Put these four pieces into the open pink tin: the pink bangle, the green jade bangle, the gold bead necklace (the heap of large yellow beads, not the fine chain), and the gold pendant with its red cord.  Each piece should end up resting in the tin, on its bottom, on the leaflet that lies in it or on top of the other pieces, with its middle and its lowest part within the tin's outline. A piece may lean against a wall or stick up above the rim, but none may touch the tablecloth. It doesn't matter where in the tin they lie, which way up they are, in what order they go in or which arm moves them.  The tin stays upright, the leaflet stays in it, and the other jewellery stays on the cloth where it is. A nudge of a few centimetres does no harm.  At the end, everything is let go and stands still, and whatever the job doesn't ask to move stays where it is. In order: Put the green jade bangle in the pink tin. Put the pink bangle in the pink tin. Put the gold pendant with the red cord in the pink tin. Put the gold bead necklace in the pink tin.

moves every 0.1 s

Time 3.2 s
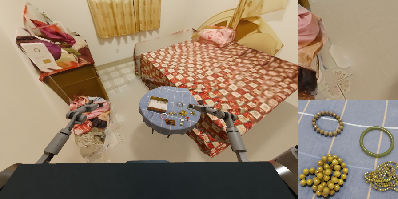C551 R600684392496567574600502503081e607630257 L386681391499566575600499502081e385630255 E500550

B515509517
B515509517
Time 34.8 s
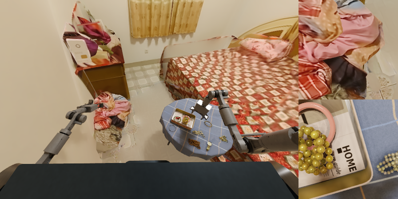C550 R607693367512598513571500429079e613622286 L389680390500566575600499502081e388628254 E500550

hold
hold
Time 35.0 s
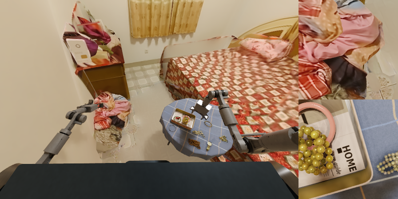C550 R607693367512598513571500429079e613622286 L389680390500566575600499502081e388628254 E500550

hold
hold
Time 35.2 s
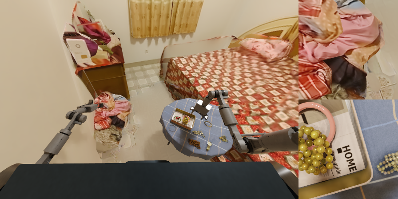C550 R607693367512598513571500429079e613622286 L389680390500566575600499502081e388628254 E500550

hold
hold
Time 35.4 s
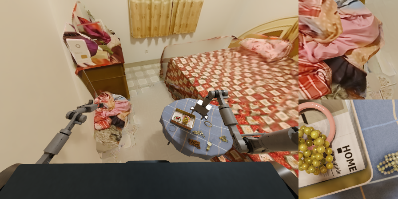C550 R607693367512598513571500429079e613622286 L389680390500566575600499502081e388628254 E500550

hold
hold
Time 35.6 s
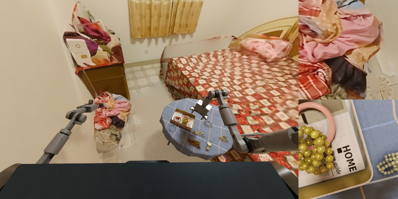C550 R607693367512598513571500429079e613622286 L389680390500566575600499502081e388628254 E500550

done
